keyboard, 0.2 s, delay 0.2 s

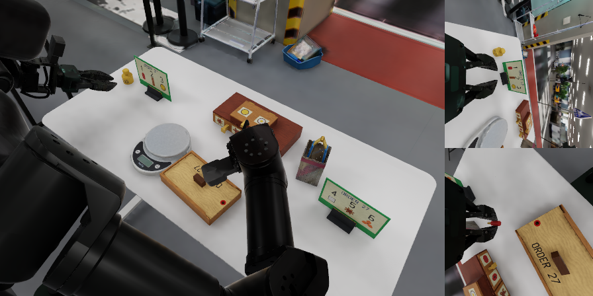R 121 760 490, 24 96 15, -28 -8 96, 14. L -378 700 887, 75 47 47, 54 0 -84, 29. Camera 805, 0 76 65, 100 0 0

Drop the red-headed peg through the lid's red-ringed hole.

R> a16 r6 s6 i9 e12 j10 x14
